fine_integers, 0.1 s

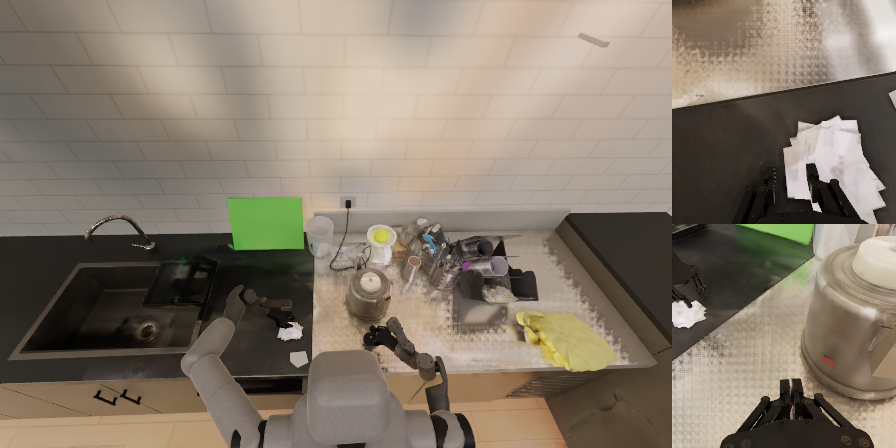R 389 -129 135, 71 60 -38, 65 -76 1, 3. L 476 217 20, -6 -67 -74, -100 10 -1, 30. Camera -90 47 1247, 69 -3 -72, -3 -100 2
38865,-12910,13528,-21852,-8091,-14758,266,47626,21675,1950,16896,-18720,6598,3032

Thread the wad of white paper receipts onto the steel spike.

39829,-9418,13459,-21380,-8572,-14484,0,47513,21693,1451,16988,-18595,6543,1672
